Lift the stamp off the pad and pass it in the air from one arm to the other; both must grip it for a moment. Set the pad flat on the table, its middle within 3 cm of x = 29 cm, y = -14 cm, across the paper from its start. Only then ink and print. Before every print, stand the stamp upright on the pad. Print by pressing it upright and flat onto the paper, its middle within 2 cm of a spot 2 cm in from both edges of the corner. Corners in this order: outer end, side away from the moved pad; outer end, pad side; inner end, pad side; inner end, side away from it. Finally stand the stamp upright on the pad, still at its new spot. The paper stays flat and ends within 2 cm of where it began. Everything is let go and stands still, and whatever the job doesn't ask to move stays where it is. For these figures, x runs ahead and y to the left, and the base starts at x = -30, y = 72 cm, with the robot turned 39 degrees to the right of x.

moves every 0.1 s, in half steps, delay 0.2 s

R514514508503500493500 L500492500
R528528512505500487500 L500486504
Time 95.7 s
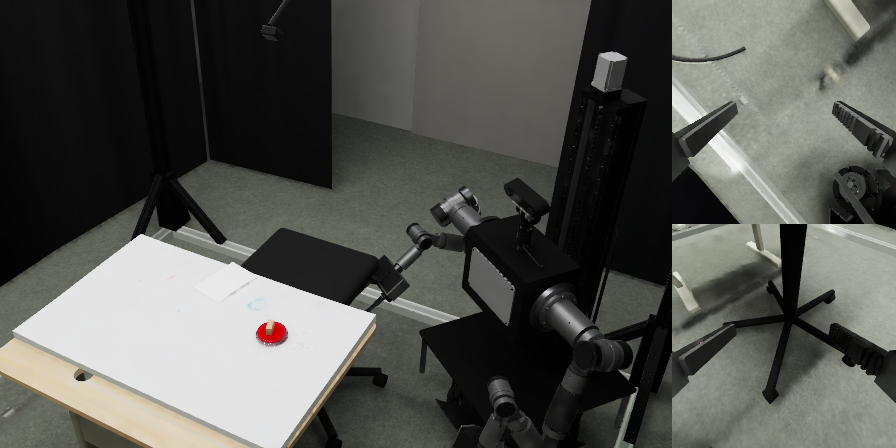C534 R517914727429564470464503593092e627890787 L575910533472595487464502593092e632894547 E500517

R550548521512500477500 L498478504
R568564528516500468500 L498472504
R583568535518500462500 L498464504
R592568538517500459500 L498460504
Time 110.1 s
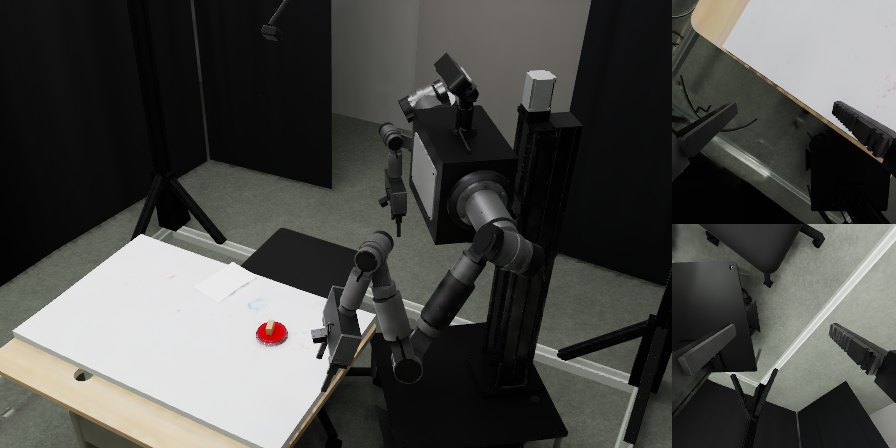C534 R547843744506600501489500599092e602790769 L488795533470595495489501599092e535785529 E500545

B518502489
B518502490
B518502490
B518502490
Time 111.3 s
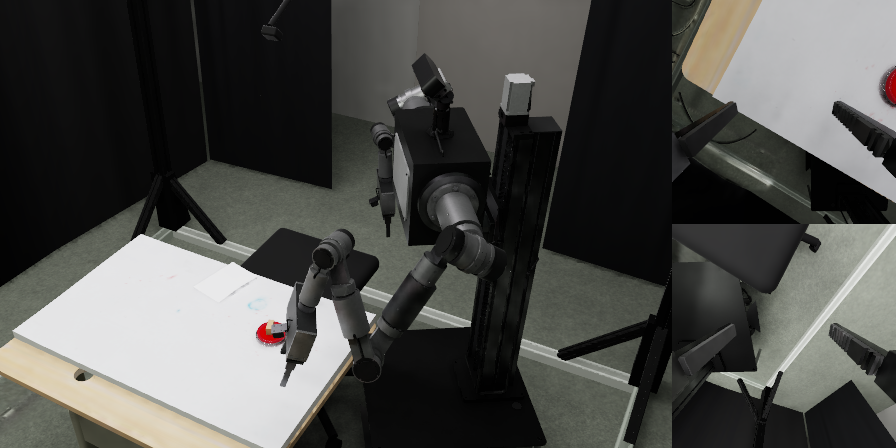C534 R539843744506600500495500600092e596790765 L466795537470595497495501600092e513785530 E500545

B518502489
B518502489
B518502490
B518501490
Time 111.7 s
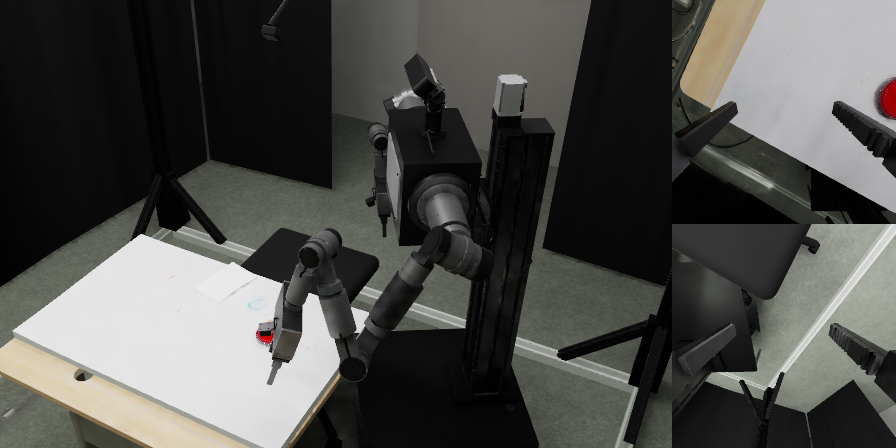C534 R537843743506600500497500600092e594790764 L459795538470595498497501600092e506785530 E500545

B513501493
B509500496
hold
hold
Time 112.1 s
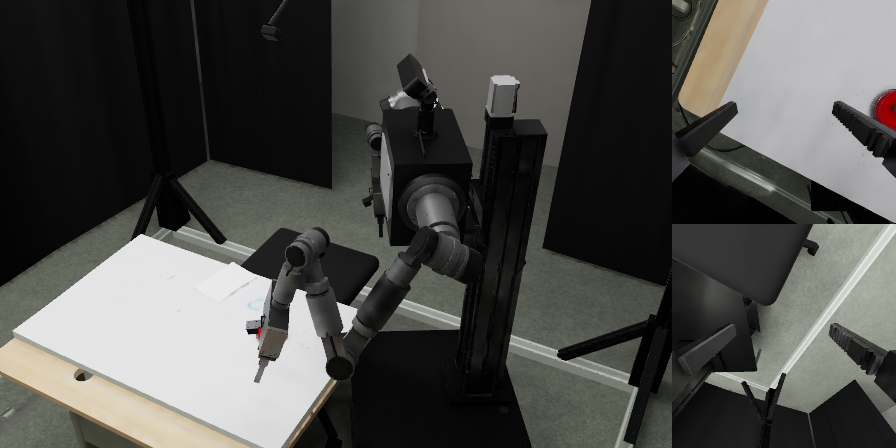C534 R534843743506600500499500600092e592790763 L453795540470595498499501600092e500785531 E500545

hold
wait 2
R478496489498496502500 L500500506502508500500
R457490477498490506500 L500500512502516502500
R421482460498482512500 L500500518502524504500
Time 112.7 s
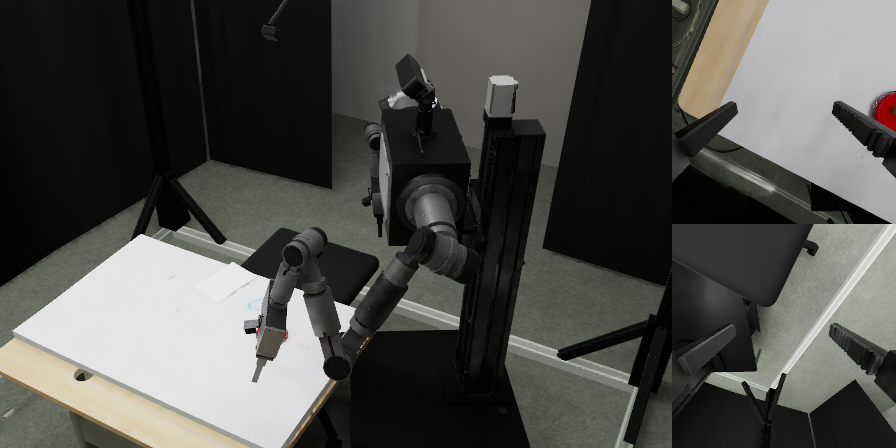C534 R533843743505600500499500600092e589791763 L452795540470595499500501600092e499785531 E500545

R395478447498476516500 L501500524504532504500
R380474437496472518500 L501500528506536504500e513498464
R378472433496470518500 L499500530506540504500e515496458
R380468429495470520500 L501500528506542504500
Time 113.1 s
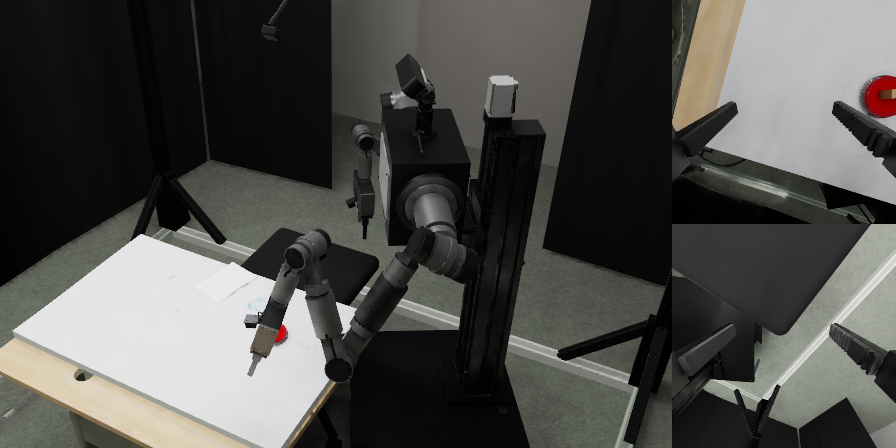C534 R516840734497600498485501599092e570801759 L452795545468594508521499598092e500786530 E500545

R382466423493470520500 L501500530506540504500
R388464415494468518500 L501500530506540504500
R394462411492468518500 L501500532506540504500e509494474
R403460405490468518500 L501500530506540504500e507494474
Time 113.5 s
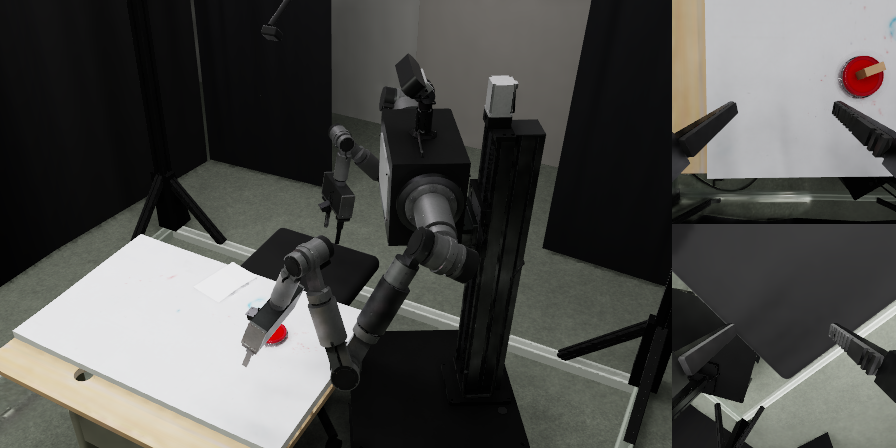C534 R491834719485599492463502593092e543807751 L452795552469593522550497587092e502785524 E500545

R409458401490468518500 L501500528506540504500
R417454394490468518500 L501500530506540504500
R423452390488468518500 L501498530506540504500
R435450384486466516500 L501498530506540504500
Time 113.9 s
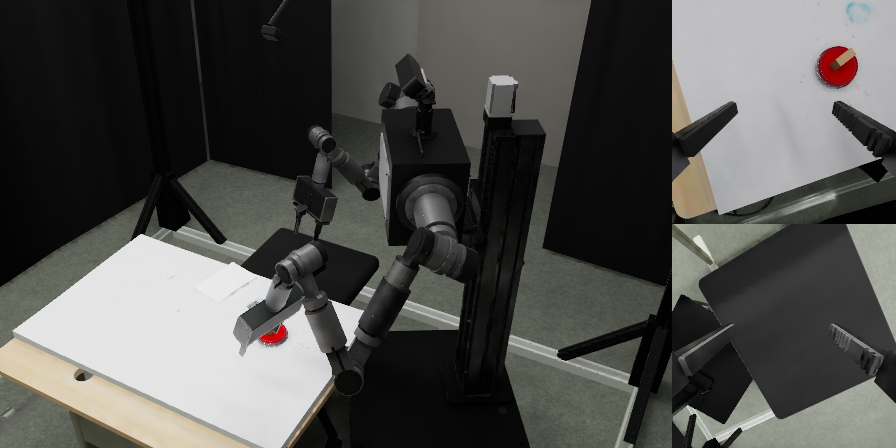C534 R469824696475594479439502580092e522804740 L452795559476590536577495564092e503784520 E500545

R443448380486466514500 L501500530506540504500
R455444377484466514500 L501500532506540504500
R465442375482466514500 L501500532506540504500
R481438373482466511500 L501500532506540506500
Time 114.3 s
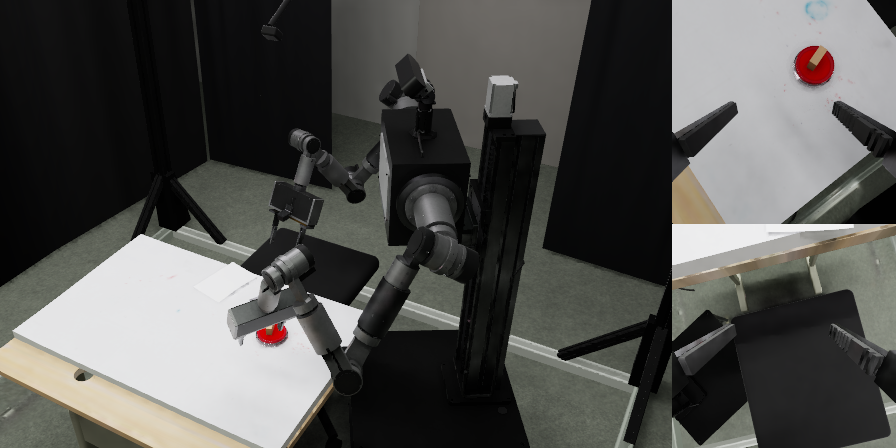C534 R458815674473589464423502564092e511800731 L453796565484588544591495542092e503783519 E500545

R491436374482464511500 L501502532506540506500
R503434374480464511500 L501508536506540504500
R514432374480464509500 L501512538506542504500
R521432381480466507500 L503520538504534502500
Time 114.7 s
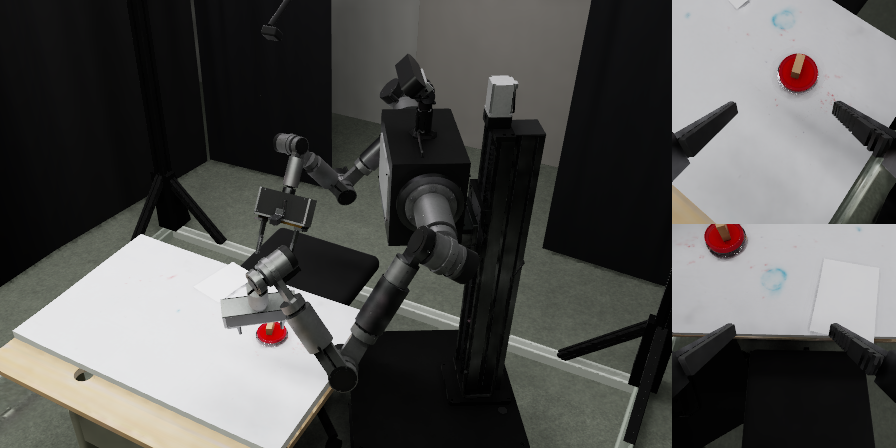C534 R454803647477580445409502542092e504794719 L453796571495586551599498512092e500781520 E500545

R525434389480468505500 L503528540504524502500
R520450415486474504500 L503530532502514502500
R516464438490482504500 L503526520
R507482470494492502500 L502514508
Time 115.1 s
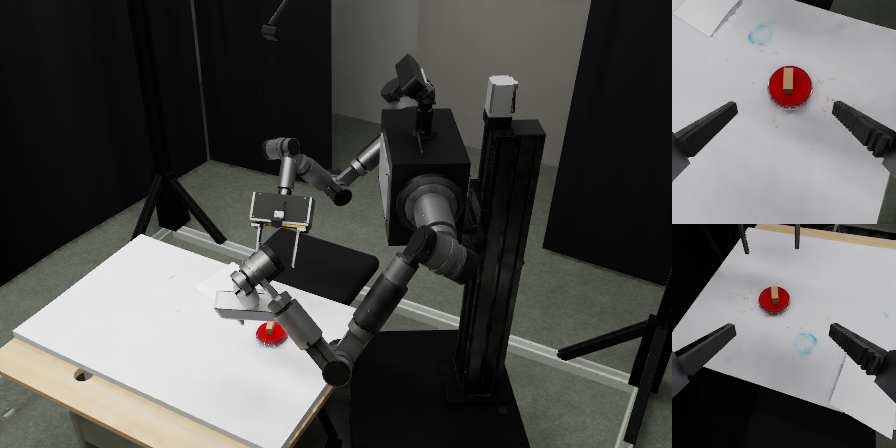C534 R458790624488571430402502519092e500788709 L453801579505584553599501489092e498781523 E500545

R502494492 L500504502
hold
hold
L504520514500502500460
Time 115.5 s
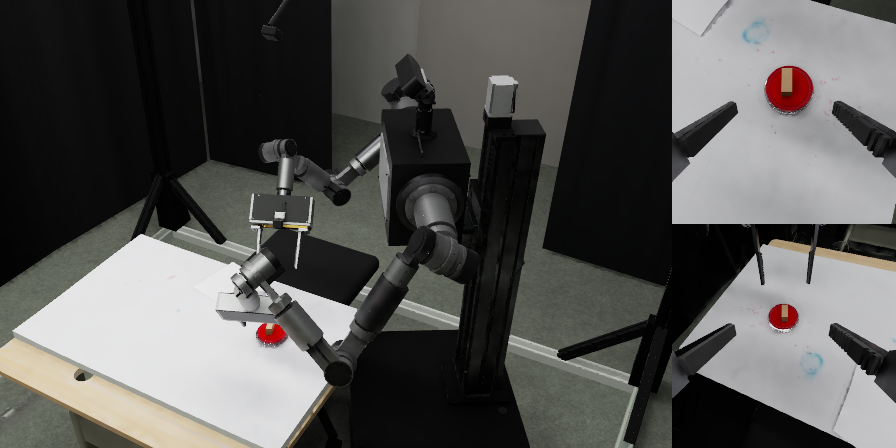C534 R459786618492568427401502513092e499786706 L454804581506584553599500488092e499783524 E500545

L507542528500504500460
L509552534500502498460
L507550532500500500466
L503536524500500500479
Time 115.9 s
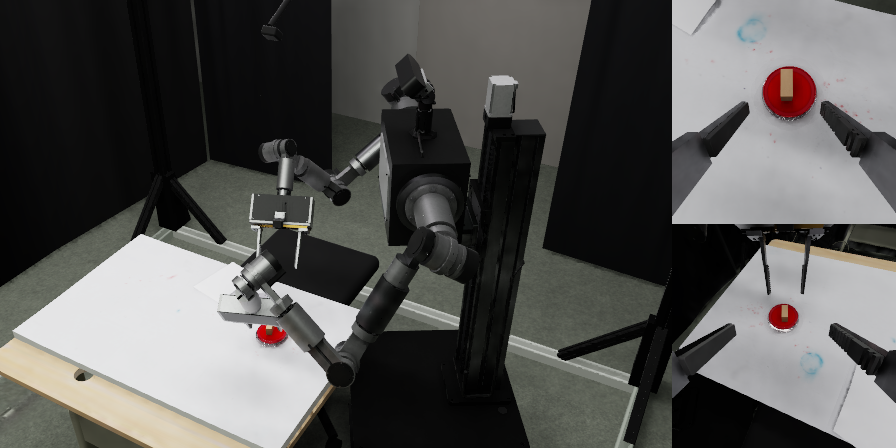C534 R459786618492568427401502513092e499786706 L454809585506584553599501487063e501785526 E500545

L504524516500500500492
L502512508500500500470
L500504502500500500472
L500500500500500500481
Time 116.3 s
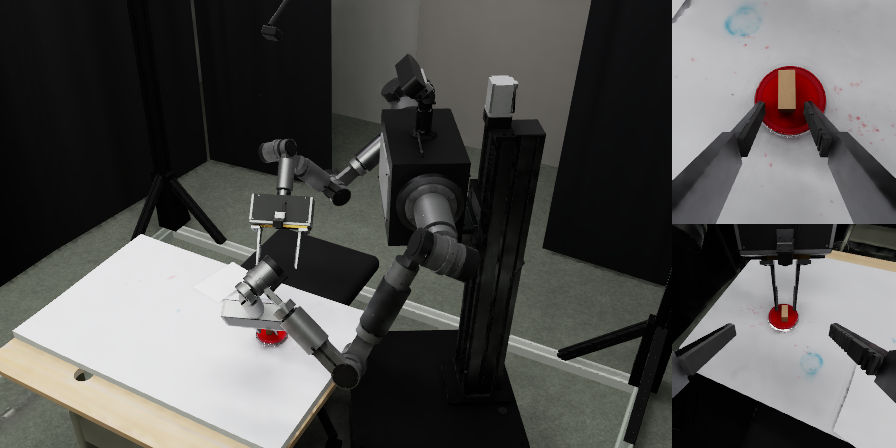C534 R459786618492568427401502513092e499786706 L455816589507584553599501487033e503788528 E500545

L500498500500502500493
L500500500500502500495
L500500500500500500495
L500500500500500500495
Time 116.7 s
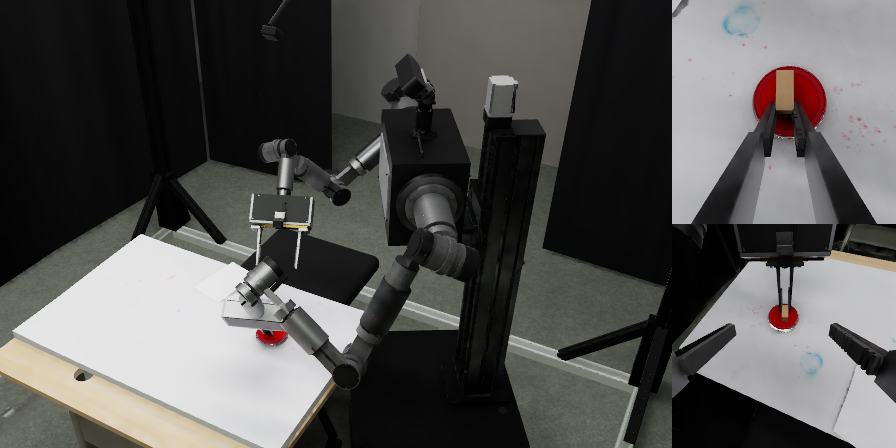C534 R459786618492568427401501513092e499786706 L455816589507584553599501486014e504789528 E500545

L500500500500500500505
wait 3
L500486500500500500507
L500474500
L502464510
